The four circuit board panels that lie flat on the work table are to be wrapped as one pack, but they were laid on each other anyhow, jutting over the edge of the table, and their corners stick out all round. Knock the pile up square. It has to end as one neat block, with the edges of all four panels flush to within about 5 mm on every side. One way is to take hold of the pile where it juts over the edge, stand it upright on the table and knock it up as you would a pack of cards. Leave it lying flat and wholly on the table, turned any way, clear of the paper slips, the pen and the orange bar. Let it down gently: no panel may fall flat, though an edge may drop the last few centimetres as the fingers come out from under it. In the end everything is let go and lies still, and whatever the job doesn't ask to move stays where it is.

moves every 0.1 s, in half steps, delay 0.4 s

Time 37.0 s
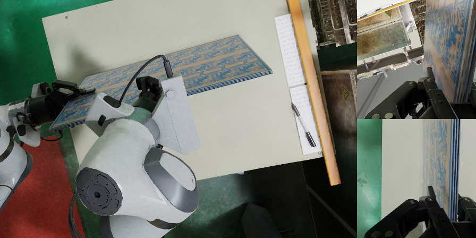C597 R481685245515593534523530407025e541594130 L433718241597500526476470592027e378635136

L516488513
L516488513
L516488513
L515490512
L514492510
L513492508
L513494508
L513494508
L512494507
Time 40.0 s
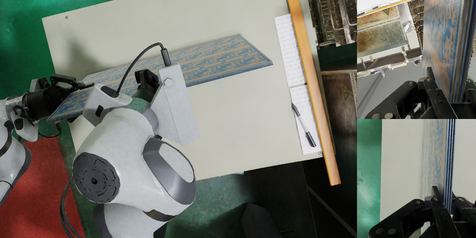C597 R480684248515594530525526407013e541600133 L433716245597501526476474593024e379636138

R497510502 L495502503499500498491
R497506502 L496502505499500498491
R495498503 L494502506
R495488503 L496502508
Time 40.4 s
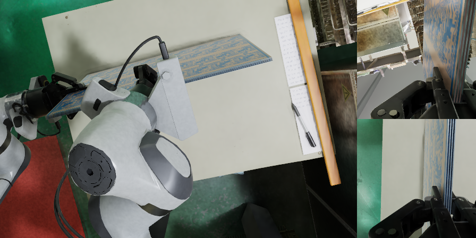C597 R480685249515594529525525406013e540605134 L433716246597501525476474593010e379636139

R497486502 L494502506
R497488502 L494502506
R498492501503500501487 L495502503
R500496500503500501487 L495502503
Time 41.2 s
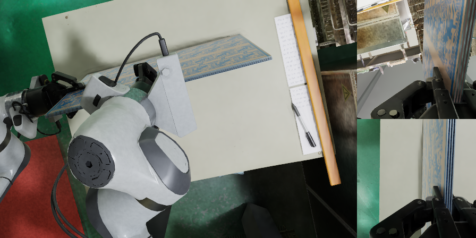C597 R479685250515595528524524406010e540608135 L433716246597499525476475594009e380636141

L496504501
L496504501
L496504501
L496504501501498502540
L496504501501498502540
L497502499501498502539
L502496492502502499530
L503494491501502497521
L503494491501502497513
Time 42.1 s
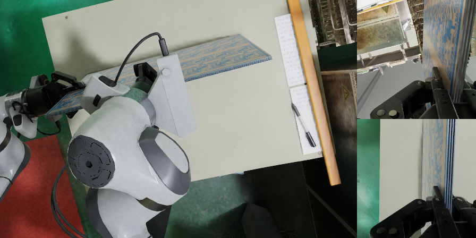C597 R479685250515595528524524406010e540608135 L432717247596500526475475593020e380636141

L503494491
L503494491
L503494491
L502494492
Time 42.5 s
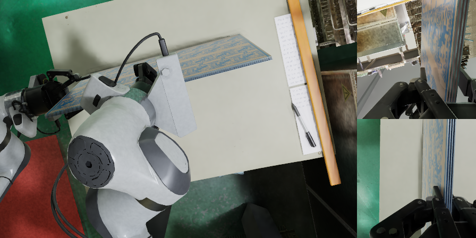C597 R479685250515595528524524406010e540608135 L432717248596501527474475593050e380636141

L500496493
L498498494
L498498494
L498500497
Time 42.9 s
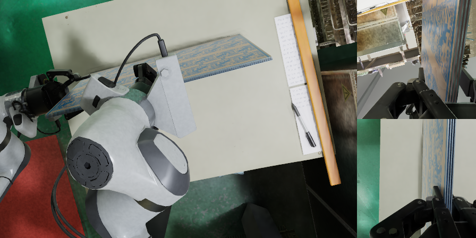C597 R480685250516595528524524406010e539608135 L432716247597500526475475593050e380636141

R501474494 L473498489500500500538
R502450489 L448498484498500501538
R502450489 L422498477497500502535
R502450492 L405498472494500506526
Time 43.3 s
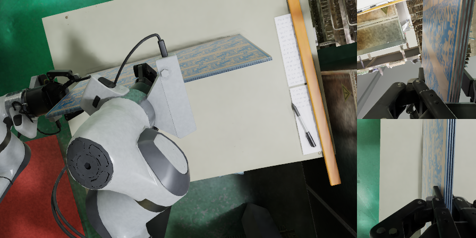C597 R480685250516595528524524406010e539607135 L432716247597499526475475593050e380636140

R503450493 L412500472494500506518
R501450494 L413496471489502509509
R502450496 L417494469485502510500e497468499
R502450496 L426496472485502510500e499466503
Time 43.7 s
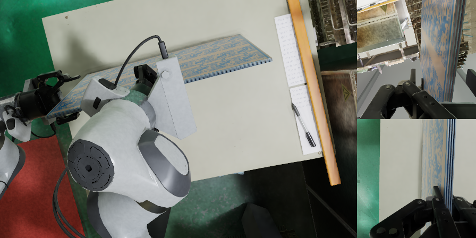C597 R480685249516595528524524406010e540606134 L422715243596498528473474593083e379635137

R501450497 L426488468481502511500
R503454498 L423480467477498513500
R503462501 L431478469478498510500
R502472506 L436474466476496511500
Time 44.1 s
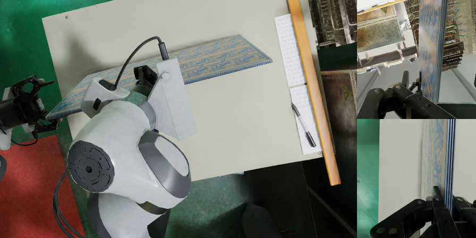C597 R479684248516595528524524406010e540604134 L410713238596502529473476593088e378632135

R502484511 L448474465474496512500
R503496508 L460476469476496511500
R504506507 L471478471478496510500
R503510505 L480482477479498509500
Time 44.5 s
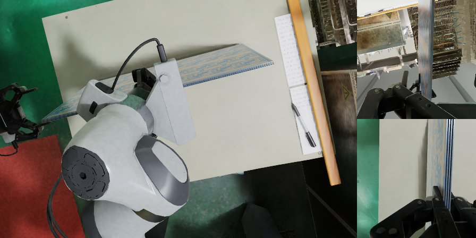C597 R479679247516595528524524406010e540602133 L399710234595510530472482594088e377625132

R502508506 L487488480481496508500
R499506506 L490492485483496507500
R496502505 L492494488483496507500
R494502506 L492496491484496508500
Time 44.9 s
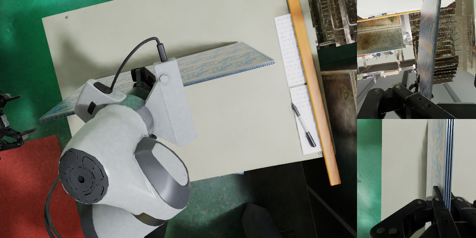C597 R480678247516595528524524406010e540601133 L394706230594515531471487595088e377619130

R494502506 L492496491484494508500
R494502506 L490496492484494508500
R494502506 L494498494487496506500
R494502506 L496502498489496505500
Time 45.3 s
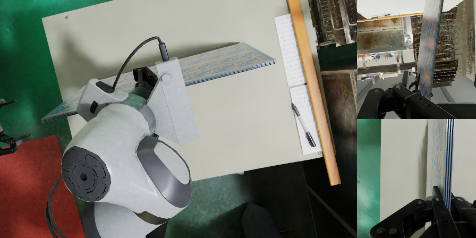C597 R481679248516595528524524406010e541601133 L392704227594518530471491595088e377615128

R494500506 L499504503491496504500
R496500505 L501506504492496503500
R495498503 L502508506493496504500
L499508506493496504500
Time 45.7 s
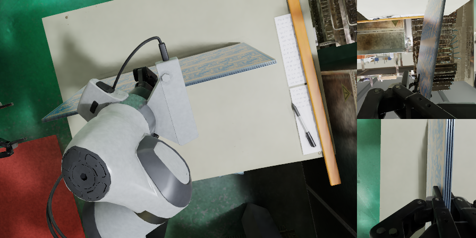C597 R480679248516595528524524406010e541602133 L391702226593521530471493595088e378612127

L501506504495498503500
hold
hold
hold
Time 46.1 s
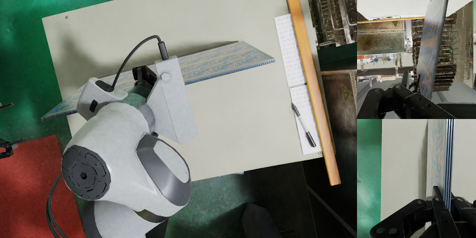C597 R480679248516595528524524406010e540602134 L391703226592522531470494595088e378611127

hold
hold
hold
Re523498513
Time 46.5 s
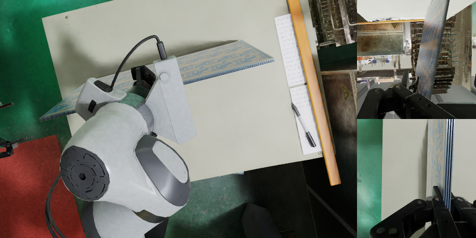C597 R480679248515595528524524406010e541603134 L391703226592524531469496595088e378610127

Re543506529
R504500499
R506500501498504504490
R504500502
R496498498
R486494493
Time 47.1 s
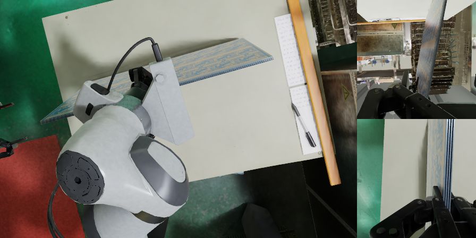C597 R480679248516595529526524406010e543603136 L391703226592524531469496595088e378610127

R484492491
R488492493
R496494498
R506498501
